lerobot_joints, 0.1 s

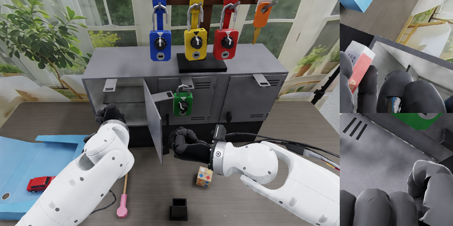R joints -61 -39 34 -108 -158 -2 -22, 475 -34 239, 96 16 -21, 16 -99 0, 0, tips -18 -150 191, -13 -144 183, -16 -120 109, -5 -119 103, 9 -115 89. L joints 74 -70 -56 -104 125 -8 -55, 526 198 186, 9 51 -86, 99 6 14, 17, tips -28 159 176, -15 172 172, -9 140 101, 4 137 77, 16 137 66. Camera 78 -9 697, 73 0 -69, 0 -100 0
{"right_j1.pos": -61.0, "right_j2.pos": -39.4, "right_j3.pos": 34.5, "right_j4.pos": -108.4, "right_j5.pos": -157.9, "right_j6.pos": -1.8, "right_j7.pos": -22.1, "right_grip.pos": 0, "right_thumb_x.pos": -18.2, "right_thumb_y.pos": -150.5, "right_thumb_z.pos": 190.7, "right_index_x.pos": -13.2, "right_index_y.pos": -144.2, "right_index_z.pos": 183.4, "right_middle_x.pos": -15.9, "right_middle_y.pos": -119.8, "right_middle_z.pos": 109.1, "right_ring_x.pos": -4.9, "right_ring_y.pos": -118.9, "right_ring_z.pos": 103.0, "right_little_x.pos": 8.9, "right_little_y.pos": -115.1, "right_little_z.pos": 89.2, "left_j1.pos": 74.5, "left_j2.pos": -69.6, "left_j3.pos": -56.4, "left_j4.pos": -103.7, "left_j5.pos": 125.2, "left_j6.pos": -7.6, "left_j7.pos": -55.4, "left_grip.pos": 19, "left_thumb_x.pos": -27.7, "left_thumb_y.pos": 158.8, "left_thumb_z.pos": 176.5, "left_index_x.pos": -15.4, "left_index_y.pos": 171.9, "left_index_z.pos": 171.6, "left_middle_x.pos": -8.7, "left_middle_y.pos": 139.7, "left_middle_z.pos": 101.5, "left_ring_x.pos": 4.4, "left_ring_y.pos": 136.9, "left_ring_z.pos": 76.9, "left_little_x.pos": 15.8, "left_little_y.pos": 136.8, "left_little_z.pos": 65.7}

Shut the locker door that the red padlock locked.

{"right_j1.pos": -61.0, "right_j2.pos": -39.4, "right_j3.pos": 34.5, "right_j4.pos": -108.4, "right_j5.pos": -157.9, "right_j6.pos": -1.8, "right_j7.pos": -22.1, "right_grip.pos": 0, "right_thumb_x.pos": -18.6, "right_thumb_y.pos": -150.5, "right_thumb_z.pos": 190.7, "right_index_x.pos": -13.2, "right_index_y.pos": -144.3, "right_index_z.pos": 183.5, "right_middle_x.pos": -15.9, "right_middle_y.pos": -119.8, "right_middle_z.pos": 109.1, "right_ring_x.pos": -4.9, "right_ring_y.pos": -118.9, "right_ring_z.pos": 102.9, "right_little_x.pos": 9.0, "right_little_y.pos": -115.0, "right_little_z.pos": 89.4, "left_j1.pos": 75.3, "left_j2.pos": -69.2, "left_j3.pos": -56.3, "left_j4.pos": -105.0, "left_j5.pos": 125.4, "left_j6.pos": -7.6, "left_j7.pos": -55.9, "left_grip.pos": 0, "left_thumb_x.pos": -28.3, "left_thumb_y.pos": 158.4, "left_thumb_z.pos": 176.6, "left_index_x.pos": -15.8, "left_index_y.pos": 172.7, "left_index_z.pos": 172.1, "left_middle_x.pos": -8.7, "left_middle_y.pos": 139.7, "left_middle_z.pos": 101.5, "left_ring_x.pos": 4.4, "left_ring_y.pos": 137.0, "left_ring_z.pos": 76.9, "left_little_x.pos": 15.7, "left_little_y.pos": 137.0, "left_little_z.pos": 65.5}
